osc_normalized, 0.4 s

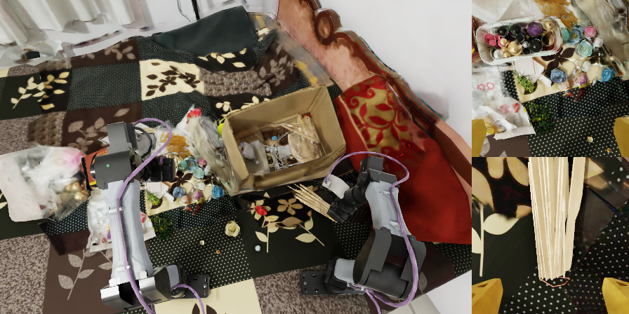R 235 -291 73, 17 21 -96, 77 -64 -1, 72. L 276 294 276, 47 1 -88, 1 -100 -1, 93. Camera -106 47 951, 53 0 -85, -2 -100 -2

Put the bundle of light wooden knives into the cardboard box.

[0.104, 0.083, -0.363, -0.019, -0.006, -0.043, -0.55, 0.000, 0.000, 0.000, 0.000, 0.000, 0.000, -1.00]
